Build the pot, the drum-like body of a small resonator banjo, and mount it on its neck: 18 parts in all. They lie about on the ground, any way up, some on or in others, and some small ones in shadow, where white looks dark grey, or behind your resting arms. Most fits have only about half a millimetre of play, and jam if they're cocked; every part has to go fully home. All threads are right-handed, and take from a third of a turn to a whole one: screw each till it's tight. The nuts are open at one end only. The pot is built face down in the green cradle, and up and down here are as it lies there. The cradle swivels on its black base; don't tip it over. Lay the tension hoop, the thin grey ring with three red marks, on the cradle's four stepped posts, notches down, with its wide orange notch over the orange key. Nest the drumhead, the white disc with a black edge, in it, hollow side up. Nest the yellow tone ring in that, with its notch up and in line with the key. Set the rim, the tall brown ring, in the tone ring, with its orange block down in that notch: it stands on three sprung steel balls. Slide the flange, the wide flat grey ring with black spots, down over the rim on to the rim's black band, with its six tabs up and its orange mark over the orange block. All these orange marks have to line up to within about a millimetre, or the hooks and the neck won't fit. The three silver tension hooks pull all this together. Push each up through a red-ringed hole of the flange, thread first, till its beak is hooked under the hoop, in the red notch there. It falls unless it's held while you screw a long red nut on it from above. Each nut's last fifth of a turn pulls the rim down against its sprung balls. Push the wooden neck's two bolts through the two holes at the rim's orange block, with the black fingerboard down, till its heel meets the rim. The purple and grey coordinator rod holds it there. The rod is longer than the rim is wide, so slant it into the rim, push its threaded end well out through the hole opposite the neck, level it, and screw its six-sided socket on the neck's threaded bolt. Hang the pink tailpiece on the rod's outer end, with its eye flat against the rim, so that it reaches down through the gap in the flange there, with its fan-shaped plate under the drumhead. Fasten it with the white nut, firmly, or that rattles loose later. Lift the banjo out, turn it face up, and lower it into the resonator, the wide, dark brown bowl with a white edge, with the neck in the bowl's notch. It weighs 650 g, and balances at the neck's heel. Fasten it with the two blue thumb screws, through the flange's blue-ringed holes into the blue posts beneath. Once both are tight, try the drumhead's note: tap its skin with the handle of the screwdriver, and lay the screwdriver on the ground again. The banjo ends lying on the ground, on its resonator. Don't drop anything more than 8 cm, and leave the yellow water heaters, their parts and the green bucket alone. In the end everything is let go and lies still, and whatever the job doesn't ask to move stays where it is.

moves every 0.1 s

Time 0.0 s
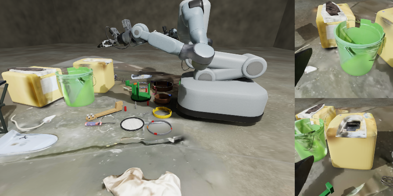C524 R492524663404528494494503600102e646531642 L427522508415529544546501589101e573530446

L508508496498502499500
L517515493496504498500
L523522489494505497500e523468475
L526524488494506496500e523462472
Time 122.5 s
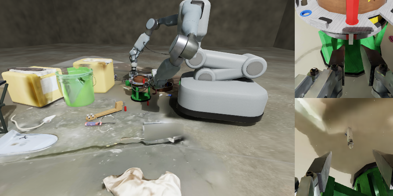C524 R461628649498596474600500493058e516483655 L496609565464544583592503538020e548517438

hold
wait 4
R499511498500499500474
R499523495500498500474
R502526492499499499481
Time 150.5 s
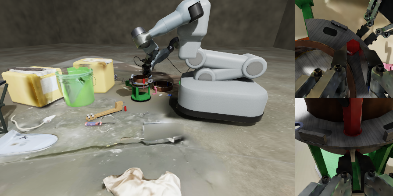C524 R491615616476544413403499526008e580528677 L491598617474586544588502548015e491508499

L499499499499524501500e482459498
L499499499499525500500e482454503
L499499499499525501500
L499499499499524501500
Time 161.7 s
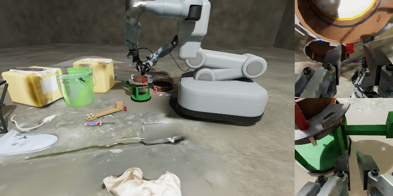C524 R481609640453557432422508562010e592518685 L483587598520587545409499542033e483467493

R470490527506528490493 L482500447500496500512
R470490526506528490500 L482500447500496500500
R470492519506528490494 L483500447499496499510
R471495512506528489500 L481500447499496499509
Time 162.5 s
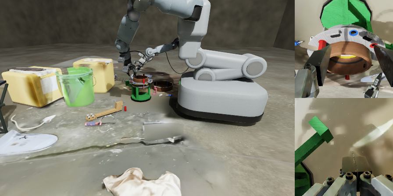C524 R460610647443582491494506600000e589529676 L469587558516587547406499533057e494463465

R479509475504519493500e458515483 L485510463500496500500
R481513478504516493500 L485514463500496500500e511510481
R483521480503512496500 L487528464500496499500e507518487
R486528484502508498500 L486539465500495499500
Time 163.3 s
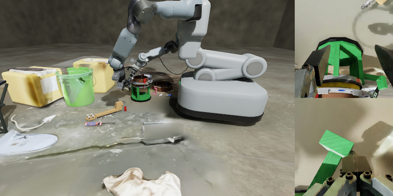C524 R446622630446584507512500599000e566536663 L459613533512587549403500523059e496477461

R475499469500494505500 L489550469499496500500
R477499469500494505500e477495494 L489548469499495500500
R480499466500494505500e477494495 L490539476500496500500
R482499466500493504500 L492533479499497500500
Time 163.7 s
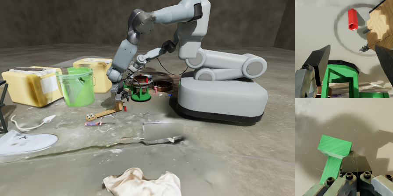C524 R439622620441580503506500600000e559536661 L456629523510587549402500519059e496489465

R484499463500493503500 L494518488
R486500463500493502500 L497506496
R489500462499493501500
R491499462499493500500 Le503503497
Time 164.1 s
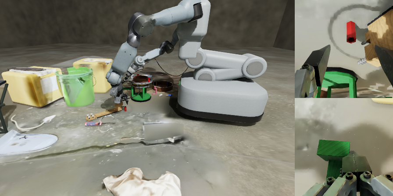C524 R434622606438579497496500600000e553536655 L455633520509587548402500518059e496492467

R494499462500493500500e482496489 Le503503497
R496499461500493500500e482495490
R500499461500493500500 L501501499
R502499461500493500500 L501501499
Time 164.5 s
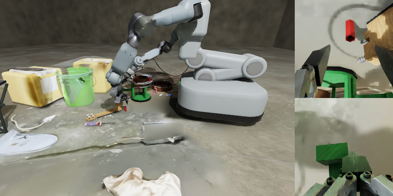C524 R433622592439579492487500599000e547535651 L454633521509587548402500518059e496493466

R505499461500493501500
R507499461499493501500
R509499464499494500500e490496494
R510499466499494500500e489495496
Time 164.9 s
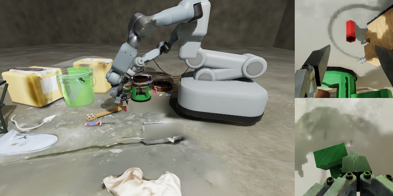C524 R436622577440579486478500598000e545536647 L455633521509587548402500518059e496493466

R508498473500495500500
R507498478500496500500
R504498485
R501498492e496497500
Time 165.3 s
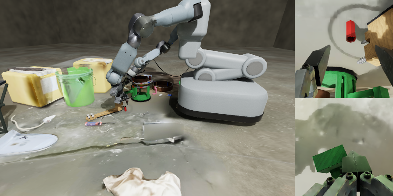C524 R439622571441579484474500597000e543535646 L455633521509587548402500518059e496493466

R500498496e496496501
R499498497
R499498497
R499498498
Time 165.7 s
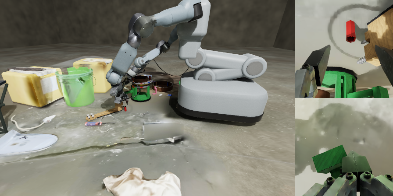C524 R439622571441579484474500597000e542534646 L454633521509587548402500518059e496493466

R499498498
R499498498
R499499498
R499499498
R499499498
R499499498
R499499498
R500499498
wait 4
R498494503500502500500 L501510505500501500477
R496489507500505500500 L502520511500503500477
R495481508500504501500 L503522513500503500483
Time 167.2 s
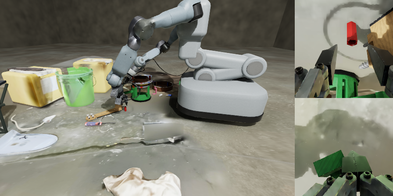C524 R438618571440579485477501597000e542534646 L455638524510587548402500520038e496497469

R497477506e495490511 L501519510500501500495
R499476505e492486513 L500515506
R497474505 L500513506
R499485504 L500507504500500500463
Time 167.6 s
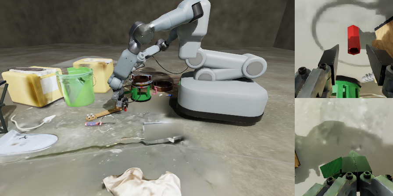C524 R437609571439578485478501597000e540531650 L456644526511587548402501520030e496502474

R499496504 L499502501500500500463
R500501506 L498500500500500500475
R500502506 L499500500500500500485
R500502506 L499500501500500500485
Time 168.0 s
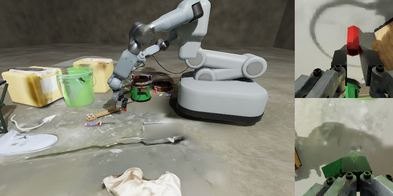C524 R437609571439578485478501597000e540530650 L456644526510587548402501520016e496502474

R499502505 L500499501500500500485
R499502505 L500493501
R500502505 L500488501
R500501505e492490504 L498483501
R500501505e490488505 L499482501
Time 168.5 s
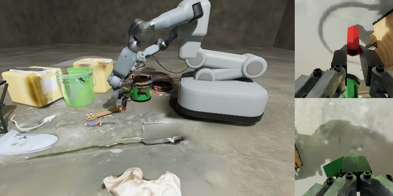C524 R438609571440578485478502598000e539529651 L456640526510587548402501520016e495499472

R497500507 L500485501
R498501506 L500489501
R499502505 L501491500
R499502505e493491503 L500491500
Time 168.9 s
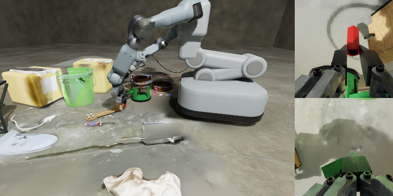C524 R438609571440578485478501597000e537527651 L456635527510587548402501520016e495495469

R499501505e492490504 L500491499
R498500506 L500492500
R499501505 L500492500
R500501504 L500494500
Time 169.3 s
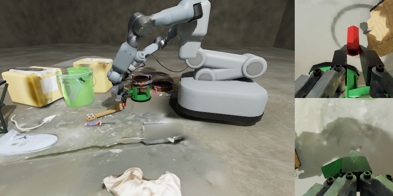C524 R437609571439578485478501597000e535525652 L456632527510587548402501520016e495492468

R500501504 L500496499
R500501504e497495502
R500501504e496495502
R499500505
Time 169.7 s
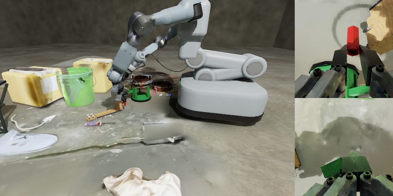C524 R437609571439578486478501597000e535524652 L456631527510587548402501520016e495492467

R499500504
R499500504
R499500503
R500501503
R500501503
R500501503
R500501503
R500501503
R500500503
R500500502
hold
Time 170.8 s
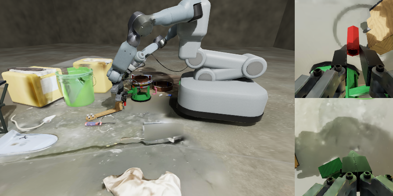C524 R437609572439578486478500598000e536523654 L456631526510587548402501520016e495491467

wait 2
R508492510495498503514 L506490509504496493490
R515483520490496506510 L512479517508491486490
R525476534486493508525 L513470524511486480490
R531470533482490510517 L517466527512484477490
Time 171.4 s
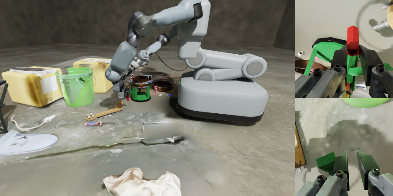C524 R443601581434568469470514594019e547519669 L462622534522576561403522507016e497492466

R533469538482491510528 L518465529512484476490
R534469537482491510519e562480542 L519464528513484475490
R534468535482490511520e559482532 L519464529513484475490
R534470537482491511511 L519466527512484476490
